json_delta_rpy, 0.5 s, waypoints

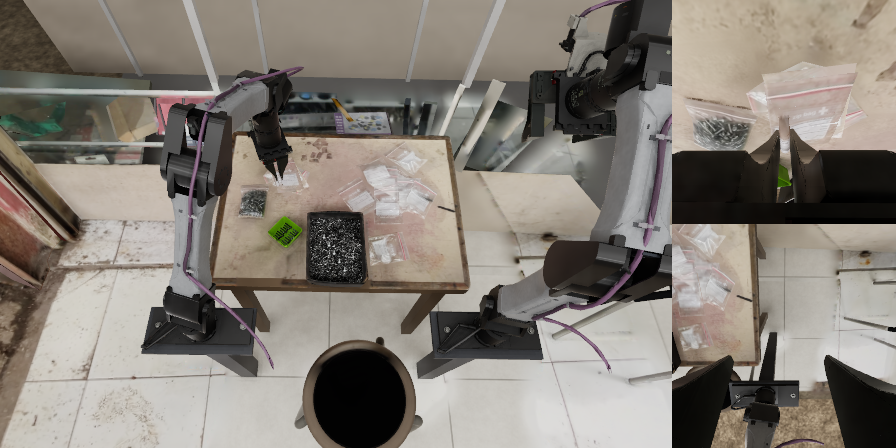R 276 -348 319, 50 -1 -87, 1 -100 1, 87. L 375 170 32, -3 1 -100, 37 -93 -2, 9. Camera -188 32 868, 45 -1 -89, 1 -100 2

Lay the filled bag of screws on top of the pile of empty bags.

{"right": {"position": {"x": 0.0, "y": 0.0, "z": 0.2}}, "left": {"position": {"x": -0.5, "y": 0.0, "z": 1.6}, "rotation": {"roll": 0.0, "pitch": -0.1, "yaw": 0.0}, "grip": 0.32}}
